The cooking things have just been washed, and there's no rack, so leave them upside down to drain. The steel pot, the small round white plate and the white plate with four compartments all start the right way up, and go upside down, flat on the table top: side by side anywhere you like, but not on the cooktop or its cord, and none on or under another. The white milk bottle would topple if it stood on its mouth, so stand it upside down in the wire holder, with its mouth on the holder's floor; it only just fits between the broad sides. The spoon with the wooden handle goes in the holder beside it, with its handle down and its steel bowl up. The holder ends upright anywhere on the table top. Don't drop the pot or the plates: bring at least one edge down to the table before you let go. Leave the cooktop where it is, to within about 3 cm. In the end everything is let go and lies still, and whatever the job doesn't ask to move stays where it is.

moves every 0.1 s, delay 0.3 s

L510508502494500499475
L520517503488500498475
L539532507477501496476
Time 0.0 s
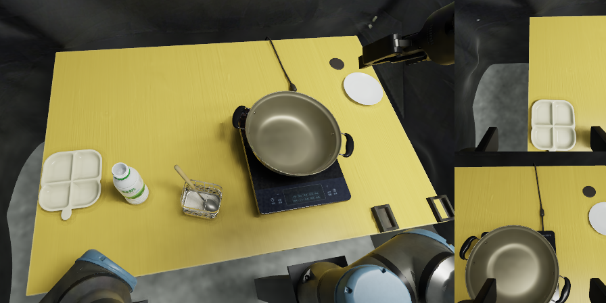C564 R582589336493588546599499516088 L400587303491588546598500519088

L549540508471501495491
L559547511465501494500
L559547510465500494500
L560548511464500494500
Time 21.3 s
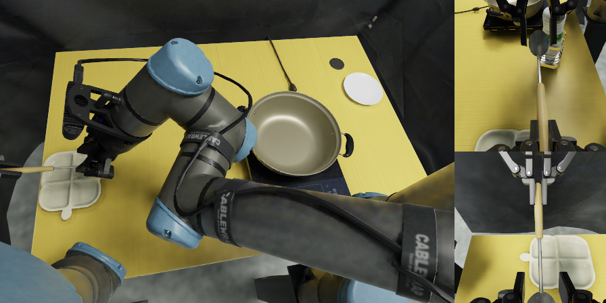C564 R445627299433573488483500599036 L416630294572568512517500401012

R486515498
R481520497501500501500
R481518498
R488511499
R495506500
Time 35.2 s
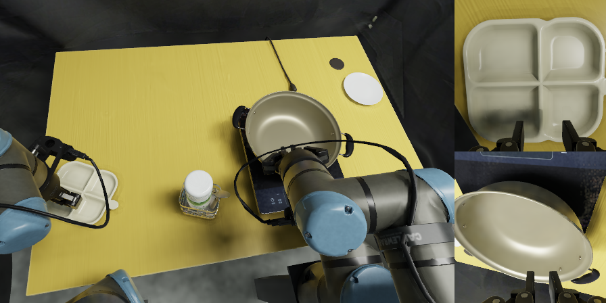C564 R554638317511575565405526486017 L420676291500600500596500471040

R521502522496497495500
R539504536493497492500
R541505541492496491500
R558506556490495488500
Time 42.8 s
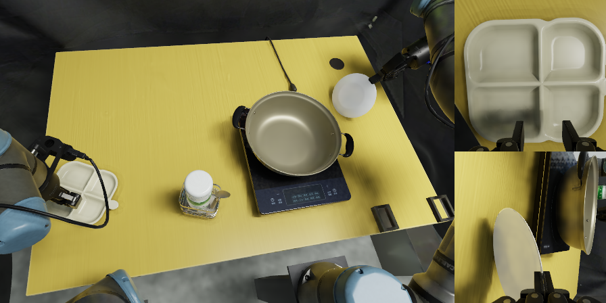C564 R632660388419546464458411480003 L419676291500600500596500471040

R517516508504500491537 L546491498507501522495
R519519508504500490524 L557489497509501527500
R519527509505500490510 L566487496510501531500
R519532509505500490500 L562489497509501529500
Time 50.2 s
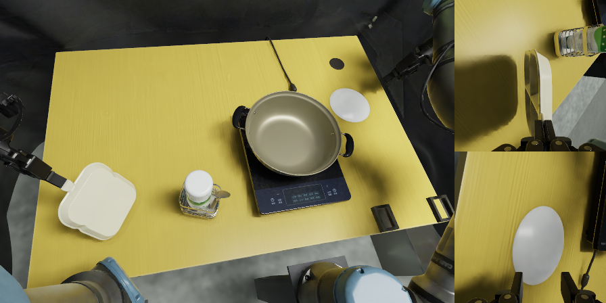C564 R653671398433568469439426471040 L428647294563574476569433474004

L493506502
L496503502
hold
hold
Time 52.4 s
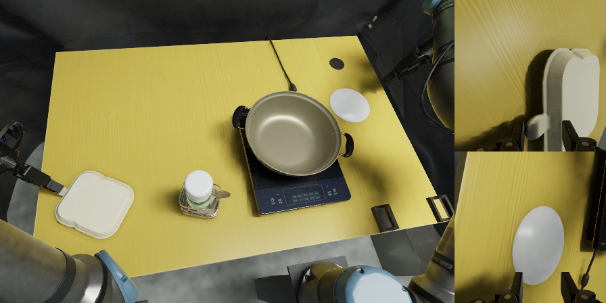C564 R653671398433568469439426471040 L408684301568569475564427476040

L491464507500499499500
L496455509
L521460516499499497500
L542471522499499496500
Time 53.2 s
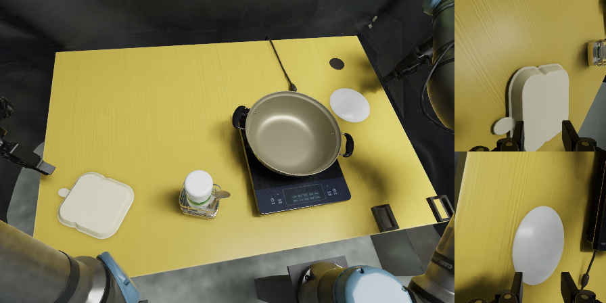C564 R653671398433568469439426471040 L411668309572565475561424478040

L575484530498498494500
L575484530498497493500
L575484530498498493500
L575484531498498493500
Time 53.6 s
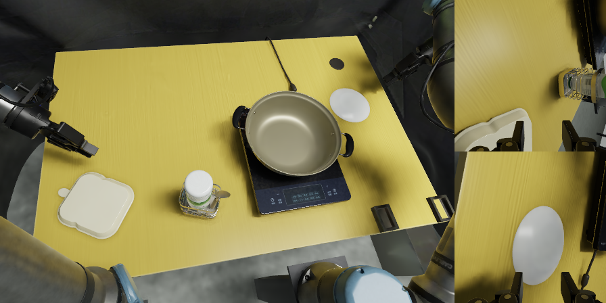C564 R653671398433568469439426471040 L437662320577559476556419481040

L575484530498498494500
L575484530498498494500
L575485530498498494500
L575485531498498493500
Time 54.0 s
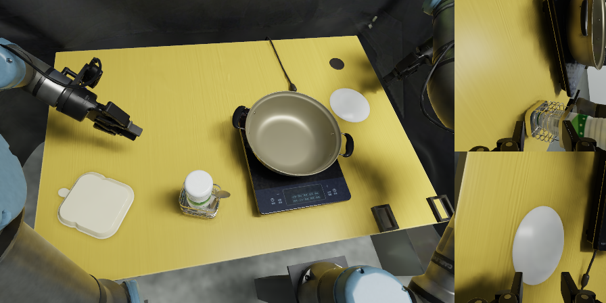C564 R653671398433568469439426471040 L464656332582552477549414485040

L575485530498498493500
L575484530498498493500
L566492525498499495500
L558500521498499496500
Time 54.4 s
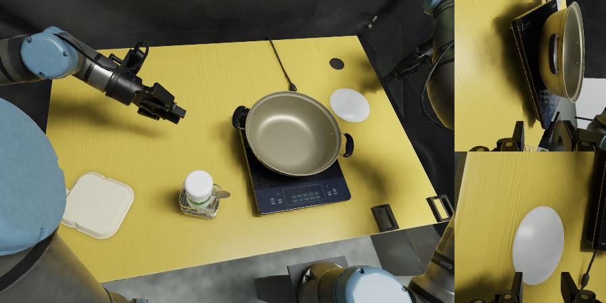C564 R653671398433568469439426471040 L491651343587544478543410488040

L538513510
L525520503
L509516499
L505508499
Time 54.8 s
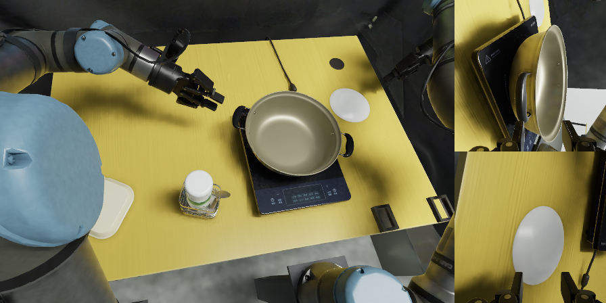C564 R653671398433568469439426471040 L514649352590538478537408491040

hold
hold
L505511499
L509521498499500499500
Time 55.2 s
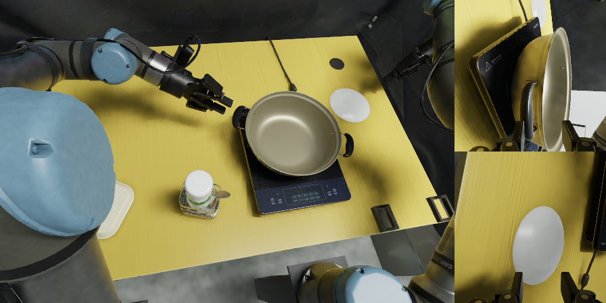C564 R653671398433568469439426471040 L518653352590538479537408491040

L517524496
L522518494
L523512494
L521510494
L512505496
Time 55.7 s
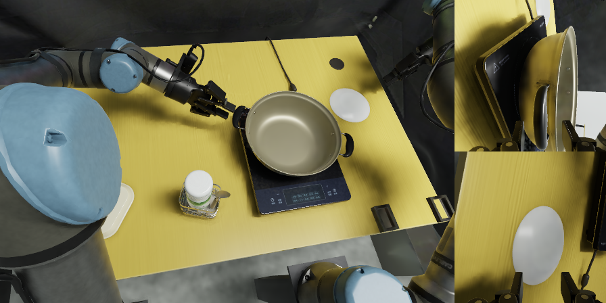C564 R653671398433568469439426471040 L522659352590537478536407491040

L506502498
L500500499500500500460
L500500500500500500460
L500500500500500500461
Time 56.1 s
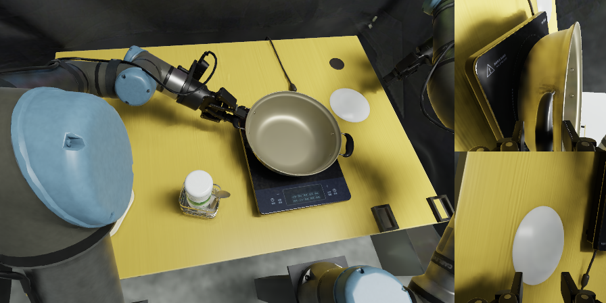C564 R653671398433568469439426471040 L528662350590537478536407491040

L500500500500500500476
L500500500500500500482
L500500500500500500482
L504489499500500500482
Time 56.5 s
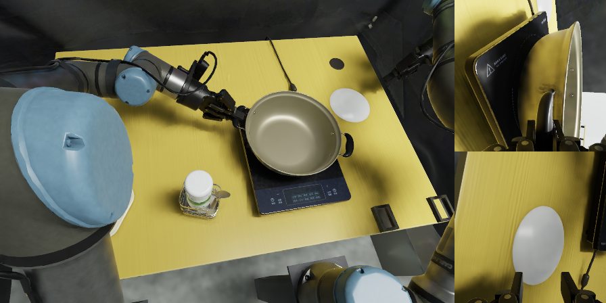C564 R653671398433568469439426471040 L528662350590537478536407491018

L508477498
L513460497
L516452496
L518448496501500503490
L519449496502500506490
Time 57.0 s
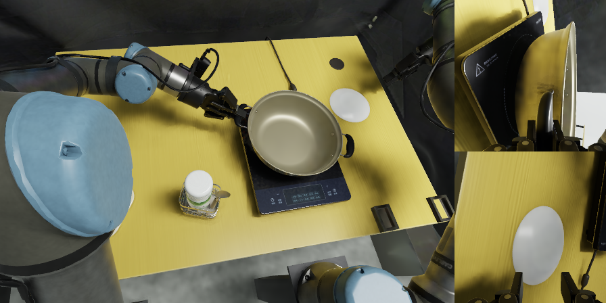C564 R653671398433568469439426471040 L530658349590537478536407492017

L519450496503500512490
L520450495504500516490
L522451495506500521490
L523452495506500522490
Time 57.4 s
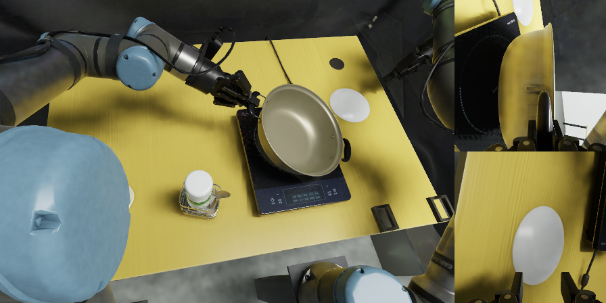C564 R653671398433568469439426471040 L536641348588542479541409491016

L525454495506500523490
L525455494506500523490
L526456493506500524490
L526456493506500524490
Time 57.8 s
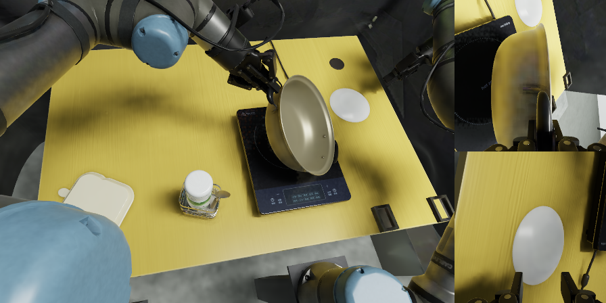C564 R653671398433568469439426471040 L544624346574564482563423486016

L526456494506500523490
L526456494506500522490
L523455495506501522490
L520454496506502522490
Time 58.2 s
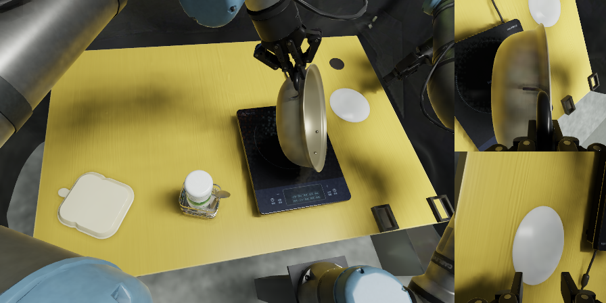C564 R653671398433568469439426471040 L553608344552585487583447481016

L503465506508512518490
L490474515510520513490
L469492526510532507490
L460499531509536503490
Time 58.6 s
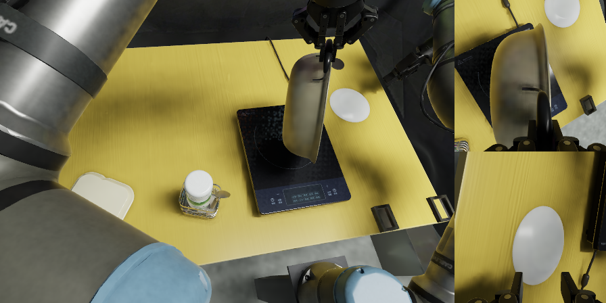C564 R653671398433568469439426471040 L561592343526596493593473475016

L451507535508540501490
L452504536509539500490
L451504535509540500490
L451504536509540501490
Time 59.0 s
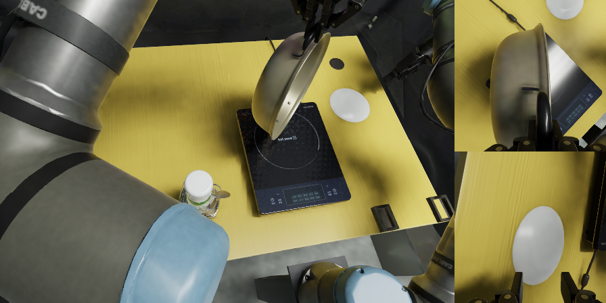C564 R653671398433568469439426471040 L550589352515599497578486439016

L451504535508540502490
L452504536508540502490
L451504535508540502490
L451507536508540502490
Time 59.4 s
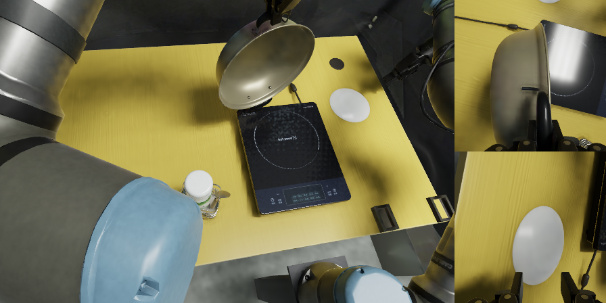C564 R653671398433568469439426471040 L532592365514599500538495408016

L451508536507540503490
L452505536507540503490
L452506536507540503490
L451506536507540503490
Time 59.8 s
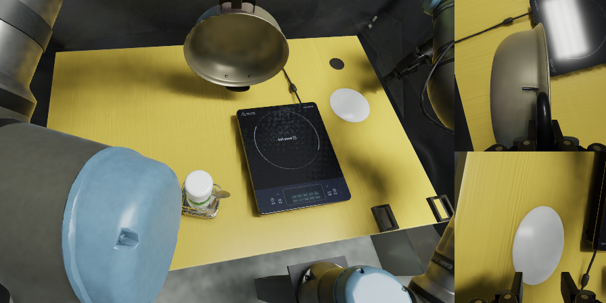C564 R653671398433568469439426471040 L515594378512599503489505401016

L454511532506537503490
L457517528505533503490
L471522514503520502490
L482525505502510501490
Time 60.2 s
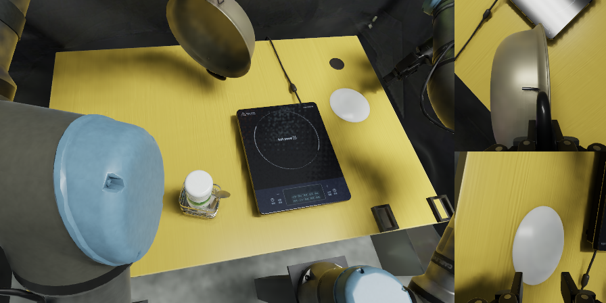C564 R653671398433568469439426471040 L497596390510599506441511420016

L494516498
L497503499
L500496500
L500496500
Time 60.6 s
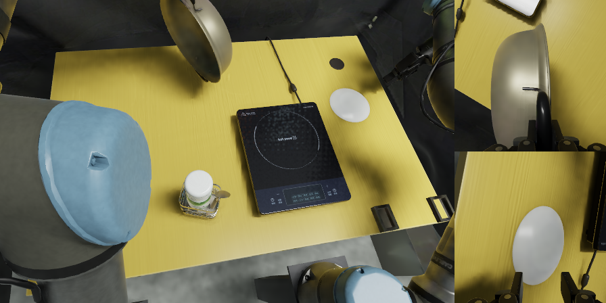C564 R653671398433568469439426471040 L487605395509599507424511436016

L500497500
hold
hold
hold
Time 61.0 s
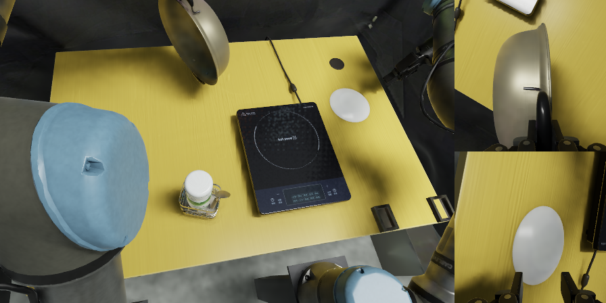C564 R653671398433568469439426471040 L487605395509599507423512437016

hold
hold
hold
hold
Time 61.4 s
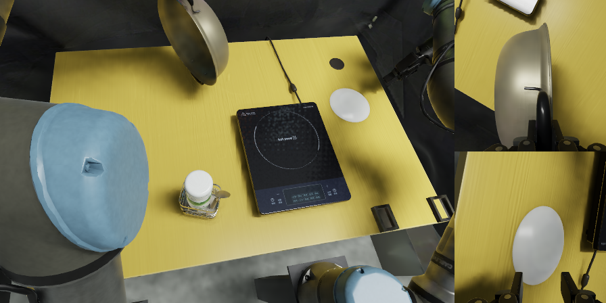C564 R653671398433568469439426471040 L487605395510599508423512437016

hold
hold
hold
L493506494
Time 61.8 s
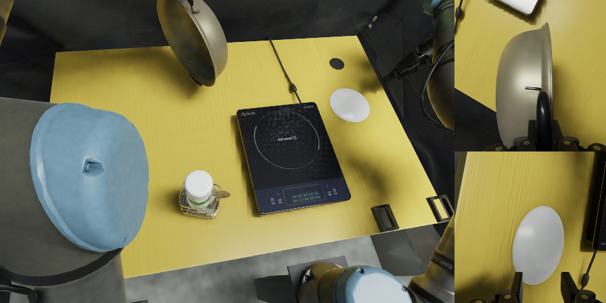C564 R653671398433568469439426471040 L487605395510599508423512437016

L486511488501500499490
L477515481502500498490
L474514479502500497490
L471512476
L471509476
L471507476502500499490
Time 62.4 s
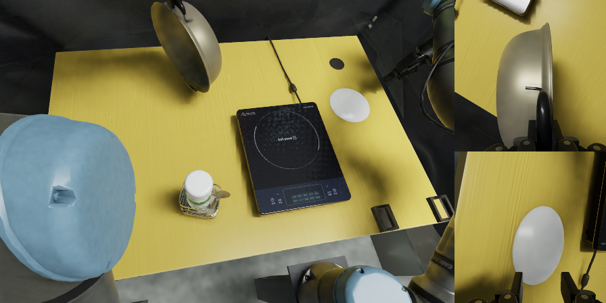C564 R653671398433568469439426471040 L482609390511599509424514437016

L471509476503500497490
L469510474504500495490
L468511474505500493490
L465514471507500491490
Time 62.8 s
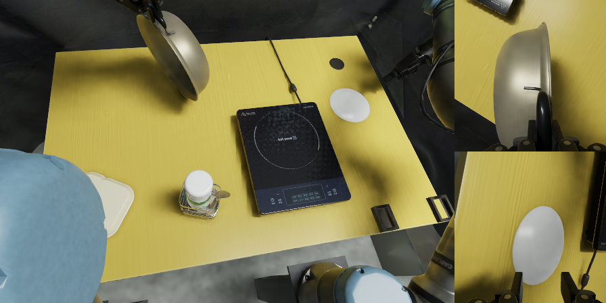C564 R653671398433568469439426471040 L471611382513599511424517437016

L464516470509500489490
L463519469510500488490
L464521471510500488490
L465524472510500488490
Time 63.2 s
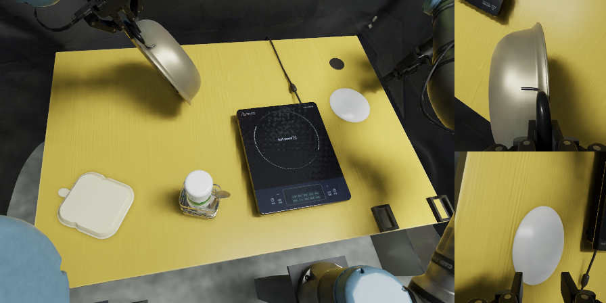C564 R653671398433568469439426471040 L459616372523596518427529439016

L466526472510500488490
L468529473511500487490
L469531474511500487490
L471534476511500486490
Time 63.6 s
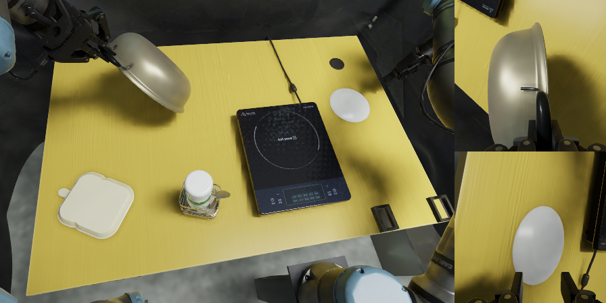C564 R653671398433568469439426471040 L446623361537588530433548444016

L472536477511500486490
L474539479511500486490
L476540481511500487490
L478544482509500490490
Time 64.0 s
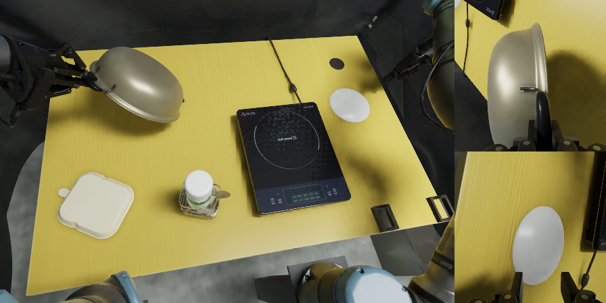C564 R653671398433568469439426471040 L435634351551575542442566451016

L480546483506500493490
L482547485503500496490
L484547486
L487544489
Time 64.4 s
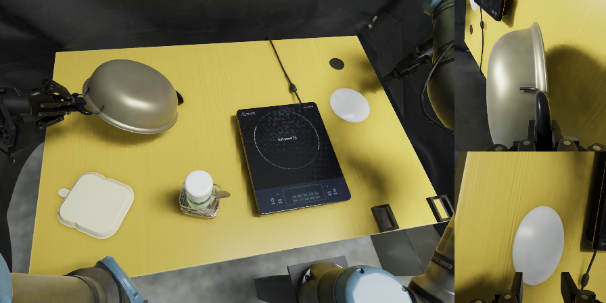C564 R653671398433568469439426471040 L426649344561561551453579461016

L490542490
L492540493
L493541493
L495538495
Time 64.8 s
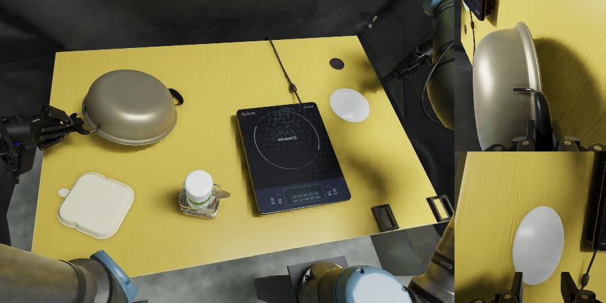C564 R653671398433568469439426471040 L421665340562558552455581463017

L497534495
L499527497
L500523498
L500514499
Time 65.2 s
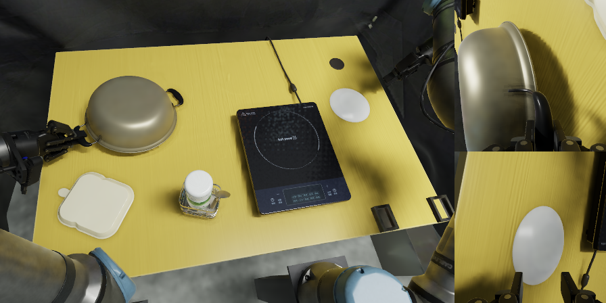C564 R653671398433568469439426471040 L418678338562558552455581463020

L501508499
L501503499
L501502499
L501502499
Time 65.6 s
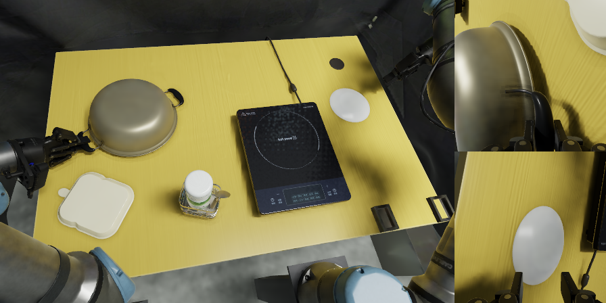C564 R653671398433568469439426471040 L418685338562558552455581463021

L501502499
L501502499
hold
L499501499500500500514
L498500498500500500511
L495500496500500500511
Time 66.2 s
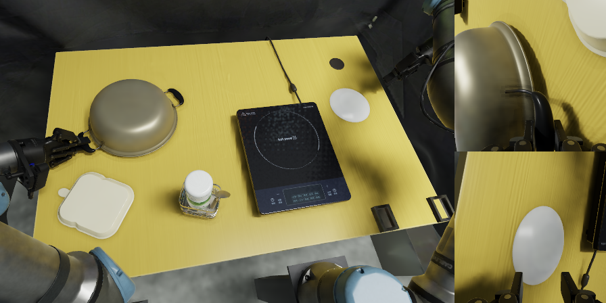C564 R653671398433568469439426471040 L418685337562558552455581462021

L493499495
L488499492
L485498490
L482494487
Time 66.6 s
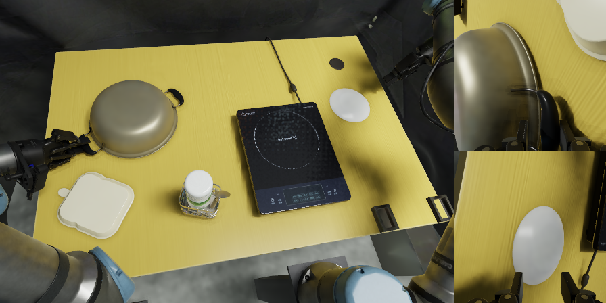C564 R653671398433568469439426471040 L417686336562559552455581462033

L482489487
L484470489
L487453491
L489437493500500501540
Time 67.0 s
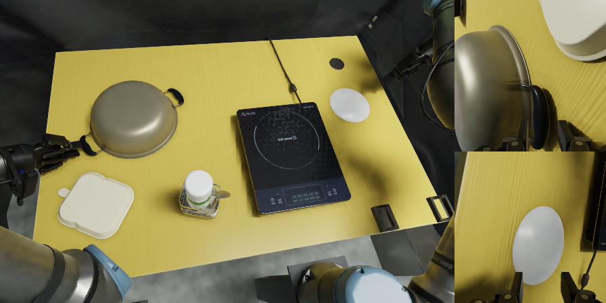C564 R653671398433568469439426471040 L412685332563558552455581462032

L489433493500500501540
L493446496500500501540
L496460498501500500540
L499482500500500500530
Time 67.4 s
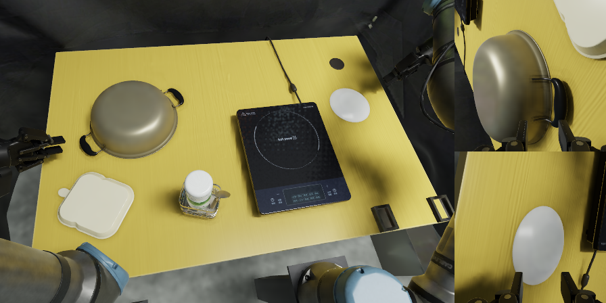C564 R653671398433568469439426471040 L408668328563559551455581462039

L498491501501500500518
L499499501500500500507
hold
hold
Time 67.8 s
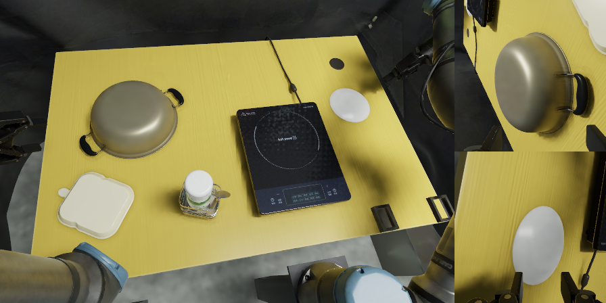C564 R653671398433568469439426471040 L407655328562559551455581462084

hold
hold
hold
hold
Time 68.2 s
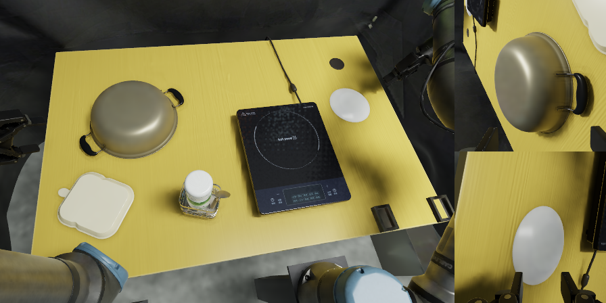C564 R653671398433568469439426471040 L406655328563559551455581462087

hold
hold
hold
hold
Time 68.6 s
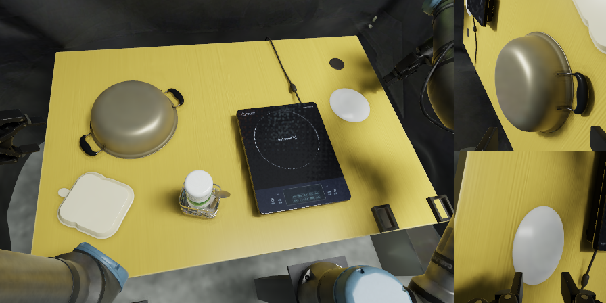C564 R653671398433568469439426471040 L406655328563559551455581462087

hold
hold
hold
hold
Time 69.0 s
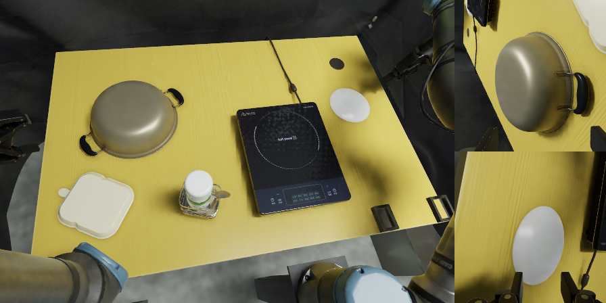C564 R653671398433568469439426471040 L406655328563559551455581462087

done
